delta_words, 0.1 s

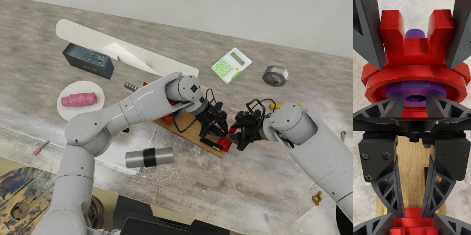R 198 804 283, -44 86 25, 50 0 87, 33. L 176 858 296, 62 71 -34, -48 0 -88, 27. Camera 965, 0 92 39, 100 0 0

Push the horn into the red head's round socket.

R right 3 up 6 near 3 tipaway 0 open 15 L left 21 up 8 away 11 tipaway 0 close 1
